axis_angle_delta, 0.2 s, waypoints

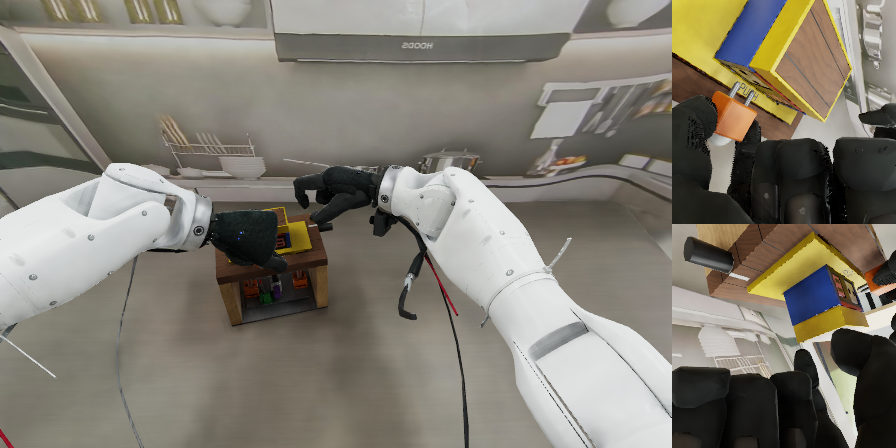R 601 50 240, -37 74 -56, -87 -48 -5, 19, tips -17 -134 176, -17 -166 176, -15 -132 119, 0 -126 108, 13 -127 98. L 532 128 185, 23 10 -97, 31 -95 -2, 24, tips -10 139 188, -9 172 182, -9 142 118, 2 139 106, 16 129 87. Camera 96 -6 694, 72 1 -69, 3 -100 1

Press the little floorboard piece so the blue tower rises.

right position: 0.0 0.0 -0.1; rotation: 0.94 0.32 -0.06 0.1; gripper: 1.9; thumb: 0.0 0.0 0.0; little: 0.0 0.0 0.0
left position: 0.4 0.0 -0.2; rotation: 0.02 -0.37 0.93 0.4; gripper: 1.5; thumb: 0.0 0.0 0.0; index: 0.0 0.0 0.0
